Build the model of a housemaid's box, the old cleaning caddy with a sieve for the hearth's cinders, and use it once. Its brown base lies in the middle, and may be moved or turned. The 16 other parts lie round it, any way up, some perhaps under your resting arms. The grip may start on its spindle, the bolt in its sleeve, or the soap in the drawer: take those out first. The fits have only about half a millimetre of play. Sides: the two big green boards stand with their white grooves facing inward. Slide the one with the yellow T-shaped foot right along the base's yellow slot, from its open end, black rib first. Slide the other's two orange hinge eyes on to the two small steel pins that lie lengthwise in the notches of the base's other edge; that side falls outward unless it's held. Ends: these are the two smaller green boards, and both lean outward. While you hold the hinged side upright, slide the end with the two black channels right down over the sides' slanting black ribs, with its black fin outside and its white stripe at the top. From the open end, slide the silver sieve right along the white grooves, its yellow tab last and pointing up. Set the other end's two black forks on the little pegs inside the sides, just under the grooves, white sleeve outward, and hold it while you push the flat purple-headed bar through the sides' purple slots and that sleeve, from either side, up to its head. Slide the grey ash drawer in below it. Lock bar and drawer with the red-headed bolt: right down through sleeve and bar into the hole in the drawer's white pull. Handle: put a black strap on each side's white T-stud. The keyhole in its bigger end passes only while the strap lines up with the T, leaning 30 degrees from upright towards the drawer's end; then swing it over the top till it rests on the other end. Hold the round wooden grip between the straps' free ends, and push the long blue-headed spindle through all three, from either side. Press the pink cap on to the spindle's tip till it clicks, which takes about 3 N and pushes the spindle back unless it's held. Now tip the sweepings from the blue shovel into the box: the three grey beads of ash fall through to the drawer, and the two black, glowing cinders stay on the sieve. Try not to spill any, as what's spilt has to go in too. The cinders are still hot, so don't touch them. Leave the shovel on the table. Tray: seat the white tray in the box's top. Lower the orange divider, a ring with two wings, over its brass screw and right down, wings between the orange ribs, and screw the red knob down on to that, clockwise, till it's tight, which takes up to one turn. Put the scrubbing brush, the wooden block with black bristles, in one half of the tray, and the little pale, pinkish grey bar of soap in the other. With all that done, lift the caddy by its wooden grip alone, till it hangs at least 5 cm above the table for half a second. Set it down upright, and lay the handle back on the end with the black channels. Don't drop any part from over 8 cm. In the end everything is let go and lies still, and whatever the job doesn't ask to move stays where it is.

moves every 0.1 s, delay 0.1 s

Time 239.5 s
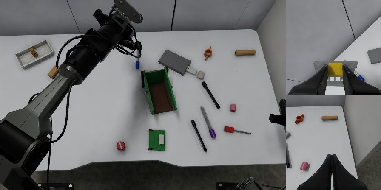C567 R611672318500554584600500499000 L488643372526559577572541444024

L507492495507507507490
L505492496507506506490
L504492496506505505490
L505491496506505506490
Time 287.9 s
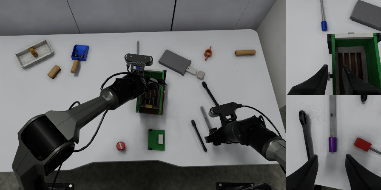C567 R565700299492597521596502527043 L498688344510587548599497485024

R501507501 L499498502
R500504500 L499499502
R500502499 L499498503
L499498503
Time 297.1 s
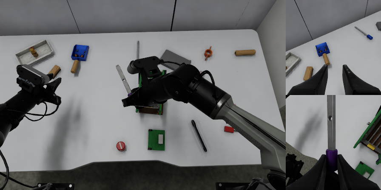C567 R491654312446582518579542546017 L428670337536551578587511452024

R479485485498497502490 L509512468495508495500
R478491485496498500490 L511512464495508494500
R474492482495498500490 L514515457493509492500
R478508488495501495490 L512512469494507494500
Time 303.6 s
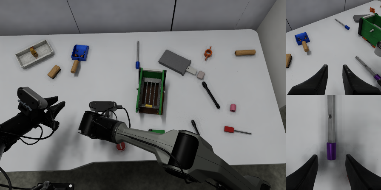C567 R468705303501598520600499498043 L433675321550553568581499442024

R500491499
R500494499
R500497500
hold
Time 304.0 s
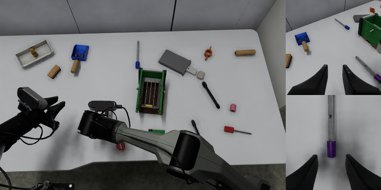C567 R468703302501598520600499499043 L433675321550553568581499442024

hold
hold
R504492513501499502500 L493497505503498503540
R508485525503498504500 L487494511506495505540
R511480536505498506500 L481491516509492507540
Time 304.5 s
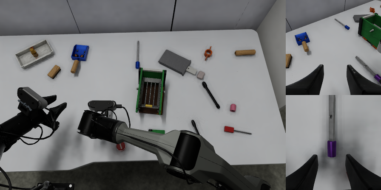C567 R468702303500598521600500500043 L433675321550553569581500442048

R510485532504499505500 L481491515508492506529
R510485533505498505500 L479491515508491507517
R513484534505498505500 L476490515508490508506
R514480537506497506500 L472489516508488509500
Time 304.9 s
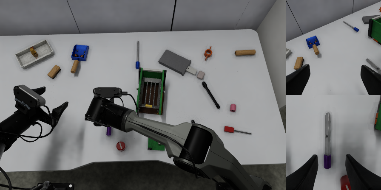C567 R472696312495597524600505502043 L428673325542550576584510447087

R511486529505498505500 L478491512506491507500
R513485530506498504500 L477490511506490507500
R516484531507498504500 L474488512507489508500
R518480534508497505500 L470486513508487509500
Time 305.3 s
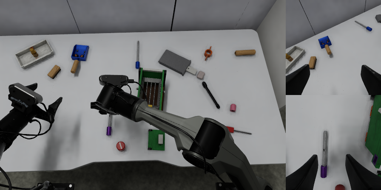C567 R476690321489595529599510504043 L422672328531549582588518456087

R513485527506498504500 L476488510506490508500
R515484528507498504500 L475488508505490508500
R519483529507498504500 L473488507504489508500
R521479532509497504500 L469487508505487510500
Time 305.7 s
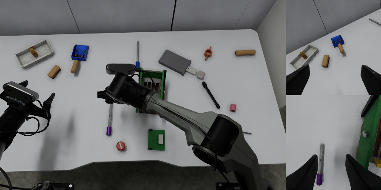C567 R480684330484593534599514508043 L415671330519547586590527465087

R515484526507499504500 L475488507504490508500
R517483526507499503500 L474488505503490508500
R521482527508498503500 L472488503503488508500
R525478529510497503500 L468488503503487509500
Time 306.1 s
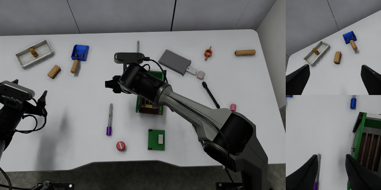C567 R486677338480589541598517511043 L407670331505547588590536476087

R518483524508498503500 L475489502502490507500
R520483523508499502500 L475490500501489506500
R523481524509499502500 L473492498500488507500
R527477526510498502500 L468492496499486508500
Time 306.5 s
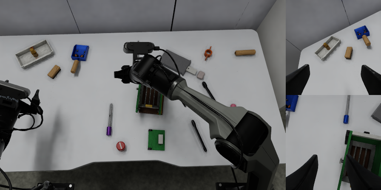C567 R492672344477585547597519514043 L401670331494547588590541484087

R520483521508498502500 L476492497499490506500
R522482521509498501500 L478494495498490505500
R525481521510499501500 L477495493497489505500
R529477523511498500500 L473497490495487506500
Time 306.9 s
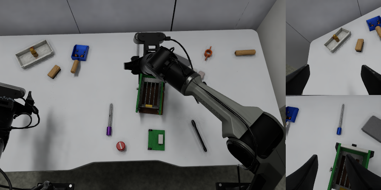C567 R500665350475581553597519517043 L394671329481550585588546492087

R522482519509499501500 L480495493497491504500
R524481517509499500500 L483498491495492503500
R527480517510499500500 L485500489494491501500
R531476519512498499500 L482503485491490502500
